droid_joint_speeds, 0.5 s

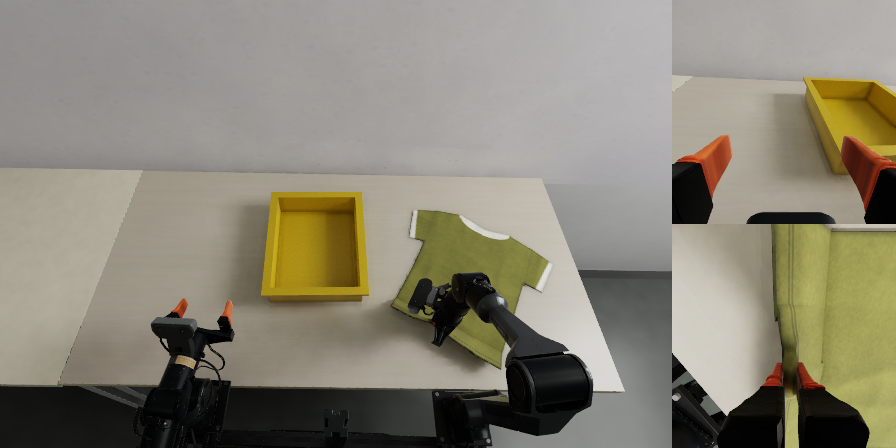R joints -1 83 -38 3 51 -55, 205 -261 73, 2 5 -100, 90 -44 0, 11. L joints -3 -1 1 -1 19 -5, 178 298 173, 97 -3 -23, -2 -100 7, 100. Camera -138 0 996, 56 1 -83, 5 -100 2

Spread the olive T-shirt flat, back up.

[0.21, 0.11, 0.31, 0.06, -0.43, 0.14, 1.00, 0.00, 0.00, 0.00, 0.00, 0.00, 0.00, 0.00]
